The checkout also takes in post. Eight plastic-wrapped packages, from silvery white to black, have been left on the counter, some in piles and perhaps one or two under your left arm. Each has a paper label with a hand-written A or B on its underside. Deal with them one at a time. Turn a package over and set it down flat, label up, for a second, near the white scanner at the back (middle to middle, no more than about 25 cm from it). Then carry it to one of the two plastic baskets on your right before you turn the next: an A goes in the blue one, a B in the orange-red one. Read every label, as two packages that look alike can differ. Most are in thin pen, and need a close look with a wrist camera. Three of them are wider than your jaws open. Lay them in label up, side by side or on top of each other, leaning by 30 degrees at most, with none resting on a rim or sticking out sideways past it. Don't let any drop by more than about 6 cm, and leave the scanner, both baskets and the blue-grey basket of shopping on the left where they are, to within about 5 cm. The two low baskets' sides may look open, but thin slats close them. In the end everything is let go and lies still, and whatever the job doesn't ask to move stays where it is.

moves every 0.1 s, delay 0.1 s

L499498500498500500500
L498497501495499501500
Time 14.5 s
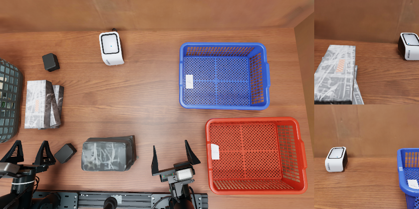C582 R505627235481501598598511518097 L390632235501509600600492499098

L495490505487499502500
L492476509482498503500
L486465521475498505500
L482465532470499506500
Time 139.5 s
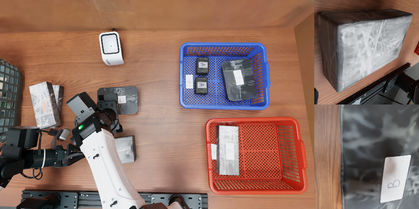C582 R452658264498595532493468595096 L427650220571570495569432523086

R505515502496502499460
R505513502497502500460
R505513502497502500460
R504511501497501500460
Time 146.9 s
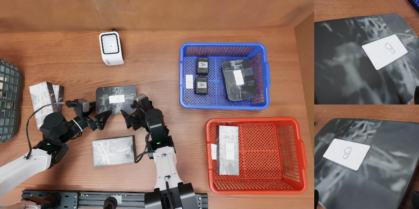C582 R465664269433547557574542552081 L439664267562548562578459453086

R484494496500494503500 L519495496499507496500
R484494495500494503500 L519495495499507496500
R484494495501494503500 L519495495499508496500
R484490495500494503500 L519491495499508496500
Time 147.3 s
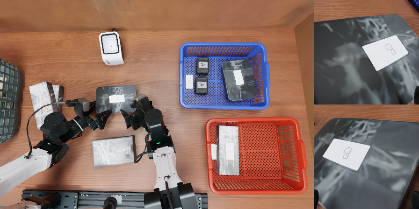C582 R465664269433547558574542552081 L439664268562548562579459454086

R484486495500493503500 L519486495499508496500
R484475494495493503500 L519476494494508495500
R484465494491494503500 L519464492490508494500
R485454494483495504500 L518450493483507492500
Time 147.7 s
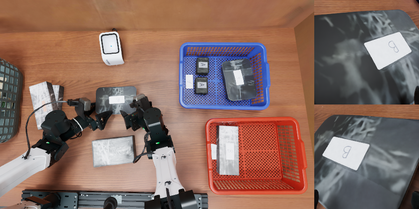C582 R465664268434551555575544550081 L439665267561553559579458455086

R485447496477496505500 L518441496478506490500
R485447499471497506500 L518438500473505488500
R485449500468498507500 L517438503470503486500
R485459500465498508500 L518446503467503485500
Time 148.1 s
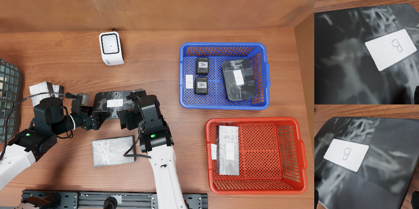C582 R465652263436570532577557528081 L440655262560573532580445476086

R486473501462499509500 L518460502464503485500
R486492499459500509500 L518478500461503485500
R486500499458501509500 L519485500461502485500
R487506500459501509500 L519491501462501485500
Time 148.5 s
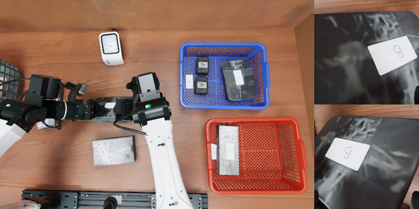C582 R465645261437578499578563497081 L440648260561579497579439506086

R487511502460502510500 L519496502463500486500
R486516504469502510500 L519502504471499486500
R485520506478502511500 L518505505480498486500
R485519505488502511500 L517504504489498486500
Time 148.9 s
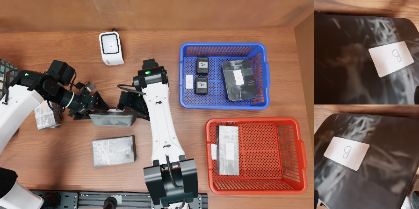C582 R465651260436570468577555467081 L441654260561571466579448532086

R485517505494502511500 L517503504496498486500
R484514503496502511500 L517503504499499487500
R483515501497501511500 L516507502499500489500
R486513498495501511500 L513508500498500490500
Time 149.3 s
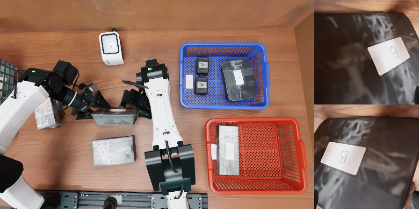C582 R466656261436569466576554464082 L441656260564567463576447537086

R489512497495501511500 L510507499498501490500
R498511499496500510500 L500506499499501491500
R507511500496500510500 L492506500500501491500
R517510501498500508500 L482504501501501493500
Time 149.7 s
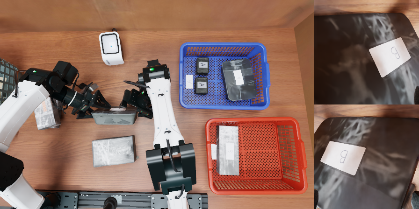C582 R466656261433567467574557464082 L441656261567565463575444536086

R524509502500500506500 L474503501501500495500
R529498502504500503500 L471491499505500497500
R529488499507499502500 L471481498508500498500
R522477496512496500500 L469465494511501499500
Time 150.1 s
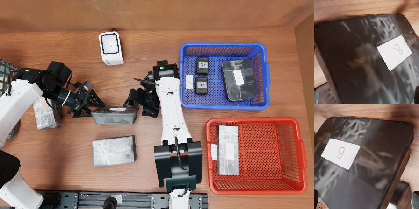C582 R471655262429563469570562465082 L435657262570562465572439535086

R516465495518493499500 L465449494515501500500
R509469493522485495516 L464455488515500501500
R505480491523478491516 L466469480512499502500
R501492490525469487508 L481492459509498503500
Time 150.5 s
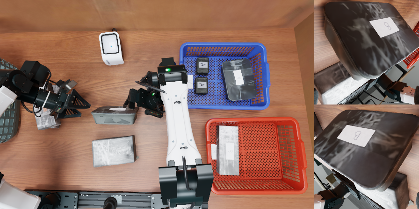C582 R474645262431568476572566481093 L426644260571565473570434528086

R497495491529462484500 L495506444509497504500
R497494494534458483500 L504510429509495504500
R499492496536456483500 L509510422508492503500
R501493498536455482500 L511510428506492502500
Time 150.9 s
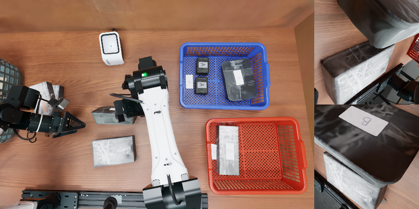C582 R469643257451583474579555525096 L424646241571568485570432521086

R501497499536455482500 L510510437503492501500
R502501498534455480500 L505508460499493501500
R504505494532456478500 L502506475497494501500
R505510495531456476500 L500504491498496501500
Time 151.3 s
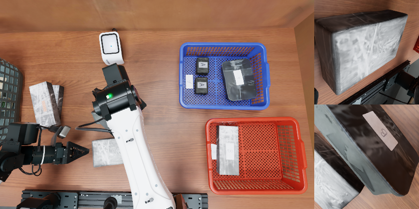C582 R463640255472596491562525574096 L427649222572569494569430520086

R506512495531457475500 L499503495498497501500
R507512497528461475500 L499502497
R508512498526465476500 L498502497
R511510502520474480500 L498501497
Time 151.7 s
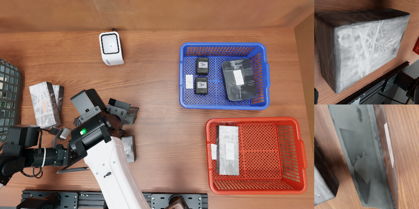C582 R458644252489598514525489596096 L427649221572569494568430522086

R514508502515482483500 L498501498
R515504505509490487500 L498501498
R514502505506495490500 L498501499
R512500505504498493500
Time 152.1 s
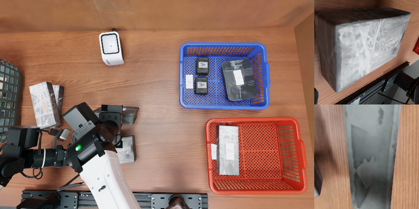C582 R458646251496597525505475597096 L427649220572569494568431523086

R511501503503499494500
R510501503503499495500
R509501502502499495500
R507500503502499496500
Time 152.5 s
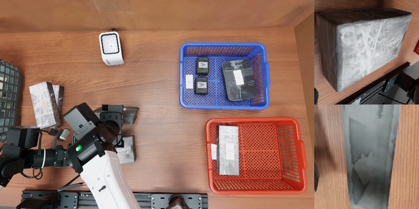C582 R459646252499596527503473596096 L427650220572570495569431523086

R505500502
R504501501
R502501500
hold
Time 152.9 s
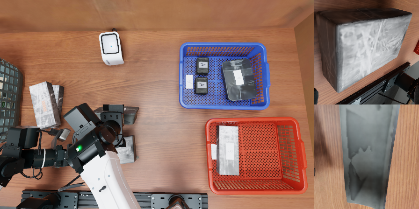C582 R460646252501596528501472596096 L427650220572570495569431523086

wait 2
R497503501
R494506501
R487514503500501500500
R481522504499502500500
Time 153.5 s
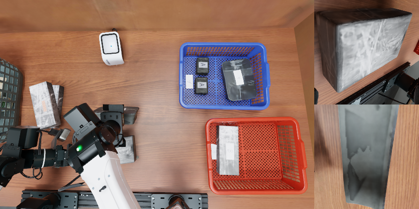C582 R460646253501596529501471596096 L427650220572570495569431523086

R481532505498502499500
R484539506497503498500
R490538507497503498500
R496538505497503498500
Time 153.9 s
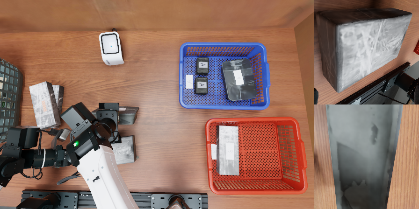C582 R454652255499595531501469595096 L427650220572570495569431523086

R499534502497503498500
R501530501496502498500
R502523501496502498500
R501519500496502498500
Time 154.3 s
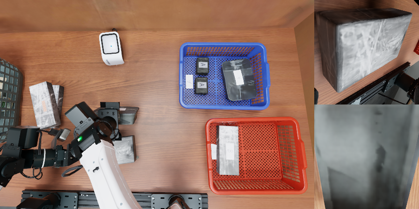C582 R453658257499595531502469595096 L427650220572570495569431523086

R501518498496502498460
R501517499497502498460
R501517499497502498460
R501517499497502498460
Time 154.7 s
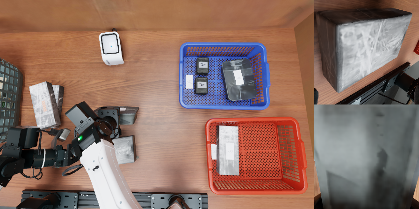C582 R453658257500595531502469595052 L427650220572570495569431523086

R501514498497502498460
R501513498497502498460
R501513498497501498460
R501513498497501498490
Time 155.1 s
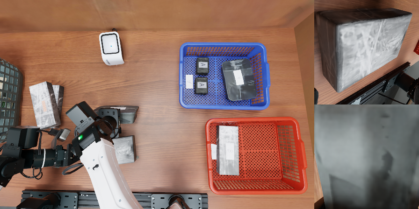C582 R453659257500595531503469595046 L427650220572570495569431523086

R502513497497501498490
R502513497496501498490
R502513497496501498490
R501513497497500498490
R501513497497500498490
R501513497496500498490
R501513497496501498490
R501507497496500498490
R501501497497500498490
R503489497497501498490
R504476497
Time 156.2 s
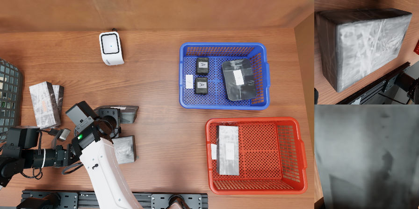C582 R453659257501595530503470595046 L427650220572570495569431523086

R513466498500504499490
R519458501504507501490
R537447502509513501490
R552436502513517501490
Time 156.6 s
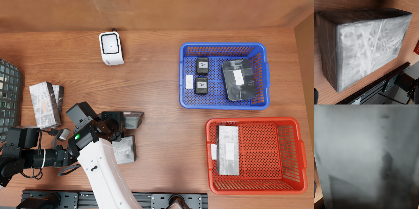C582 R459655252509597522504477597045 L427650220572570495569431523086

R566435499515521500490
R576444493514523497490
R581454490513525495490
R583459489513525494490
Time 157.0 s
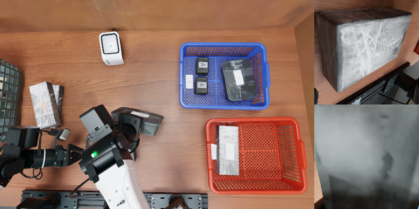C582 R480639249517594529524468592045 L427650220572570495569431523086

R585463488513525493490
R587466487513525493490
R588471485512525492490
R588474483511525491490
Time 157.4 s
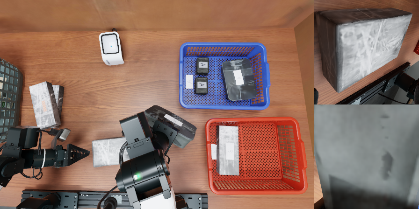C582 R508631244532590530546458578045 L427650220572570495569431523086

R588479481510524490490
R588482481510522490490
R587486480509521489490
R586489478508520489490
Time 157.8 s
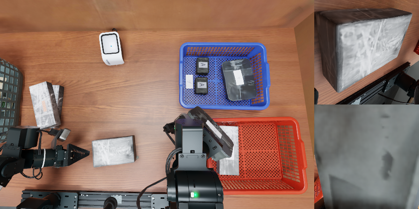C582 R537627238547584526564447555045 L427650220572570495569431523086

R585495477506520489490
R584499476505519489490
R581504476504519490490
R578509476503519491490
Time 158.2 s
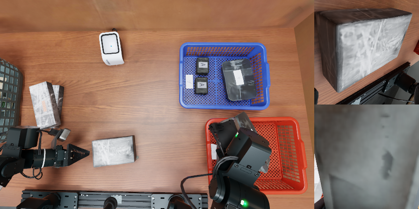C582 R567628232562576519571436529045 L427650220572570495569431523086

R571517478501518493490
R565520479501516494490
R553519483501514495490
R544518485501512496490
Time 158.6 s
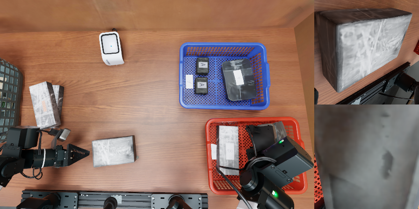C582 R591635225570571508570429510045 L427650220572570495569431523086

R531517489500508497490
R524516490500506497490
R514521492500504497490
R509525493499503498490
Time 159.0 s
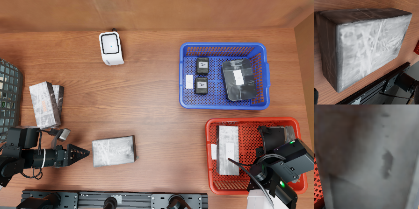C582 R602643223572569503569427502045 L427650220572570495569431523086

R504530493
R504530493
R504523494
R504517494
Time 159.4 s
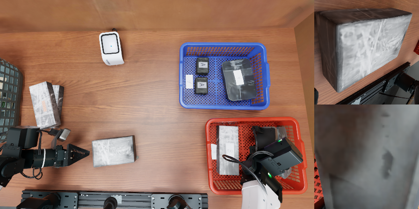C582 R602655222572569502569428502045 L427650220572570495569431523086

R505509495
R505506495
R506507495499501499540
R507508495499501500540
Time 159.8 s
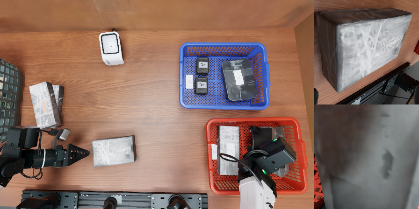C582 R603658222574567502567426501049 L427650220572570495569431523086

R508508495499500501540
R510503497500500500514
R510500499500499499509
R509500501
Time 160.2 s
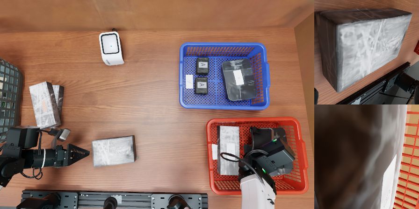C582 R605662221573568500568427501095 L427650220572570495569431523086

R505497502
R501496501
R494494501
R488494501
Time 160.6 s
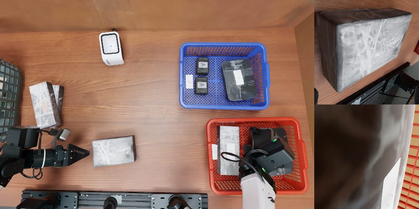C582 R605663220573568499568427502096 L427650220572570495569431523086

R484492500
R480492500
R483491500
R487491501
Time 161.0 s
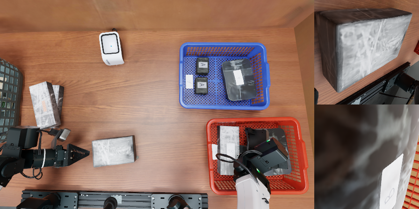C582 R601663220573568500568427502096 L427650220572570495569431523086

R492492501
R495492501
R496491501
R497491502
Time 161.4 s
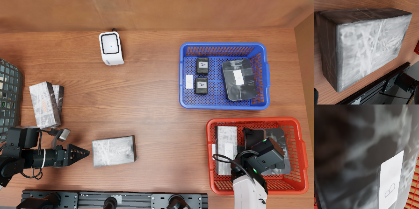C582 R599663220573568499568427502096 L427650220572570495569431523086

R497491502
R497491502
R499492502
R500493502
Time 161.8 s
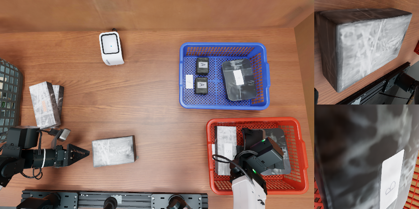C582 R598663220573568500568427502096 L427650220572570495569431523086

R501495501
R501496500
R501498500
hold
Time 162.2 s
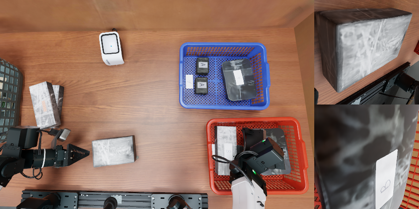C582 R598661220574568501568426502096 L427650220572570495569431523086

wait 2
R500493500
R499487500
R500470502
R502455505
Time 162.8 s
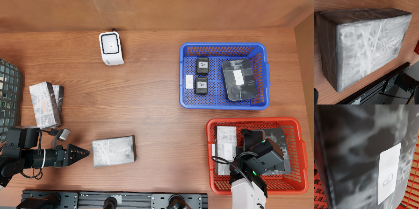C582 R596661218572570498570428503096 L427650220572570495569431523086

R505443509504500497500
R506439511505500496500
R495451510504500501485
R483462510503501505485
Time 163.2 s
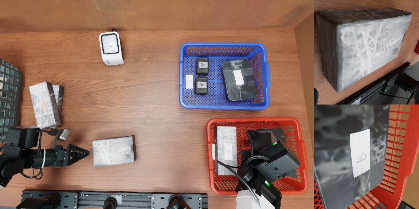C582 R594647218570571498571430504093 L427650220572570495569431523086

R461475511502501513493
R446482512502502519500
R433488515504504524500
R425492518506506527500
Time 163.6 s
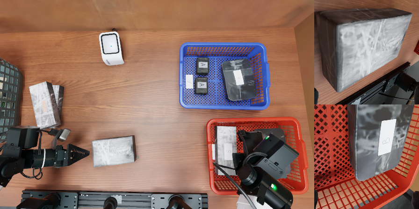C582 R578641217555583490584446511082 L427650220572570495569431523086

R419497519506507530500
R415501519505508533500
R412505519503509535500
R408509518501509537500
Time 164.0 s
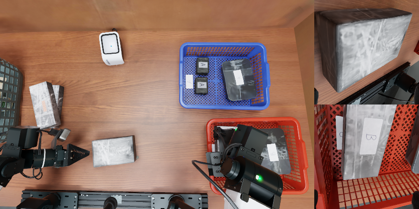C582 R551639219528595487596473510082 L427650220572570495569431523086

R404512516499509539500
R401511515498509540500
R399511512496508541500
R397512507493508542500
